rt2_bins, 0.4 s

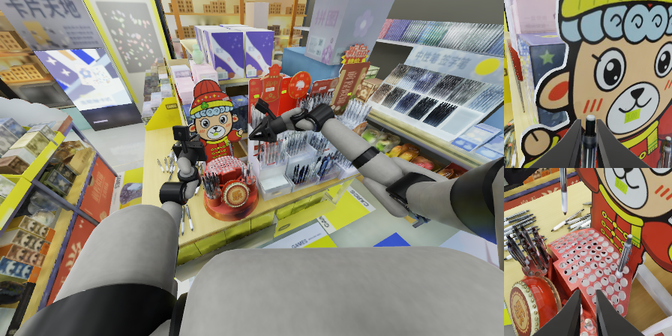R 579 46 332, 12 84 -53, 99 -15 -1, 10. L 569 252 334, 100 -6 8, -6 -100 0, 10. Base. Camera 64 63 676, 71 -3 -71, -2 -100 2

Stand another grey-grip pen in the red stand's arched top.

0 128 128 128 128 128 128 224 149 98 132 129 127 129 255 128 128 128
